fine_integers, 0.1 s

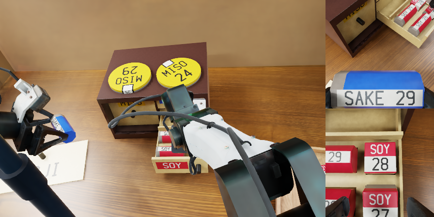R 322 -106 114, 55 8 -83, 9 -100 -4, 49. L 244 201 245, 54 -51 -67, -68 -73 1, 76. Camera -116 -201 700, 66 24 -71, 18 -97 -16
32225,-10554,11398,-29467,-1140,-8854,4927,24353,20077,24512,24396,-9572,10829,7557

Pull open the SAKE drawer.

32170,-10631,9678,-29911,-1231,-8075,4942,24350,20074,24509,24394,-9569,10820,3477
